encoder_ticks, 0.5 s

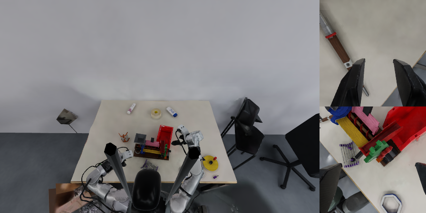R joints -123 -56 87 52 49 63 91, 348 -142 263, 17 60 -78, 68 -64 -35, 82. L joints -72 83 -59 -17 -27 69 -64, 242 218 79, 0 -11 -99, -86 -50 6, 34. Camera -49 -47 1061, 65 3 -76, 6 -100 1
652,1407,3040,2639,2609,2766,3086,82,1224,2992,1378,1853,1739,2833,1320,34

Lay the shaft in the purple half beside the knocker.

652,1407,3040,2639,2609,2766,3086,82,1319,3038,1416,1962,1692,2811,1403,35
